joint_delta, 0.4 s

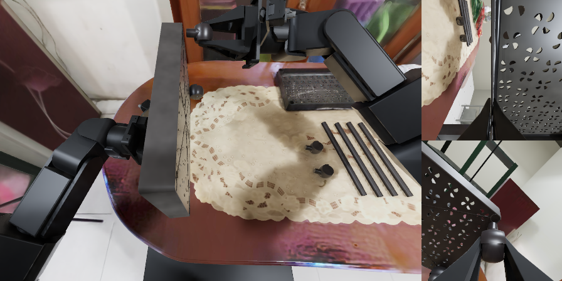R joints -50 23 42 -88 -10 51 -23, 547 38 292, -7 99 7, 75 1 66, 25. L joints 4 -30 -15 109 120 13 -74, 398 92 152, -12 -99 -2, 0 -2 100, 2. Torso joints 120. Base. Camera 220 25 487, 50 1 -87, 1 -100 -1

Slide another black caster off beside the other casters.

R503504496494500500500475 L500500500500500500500498
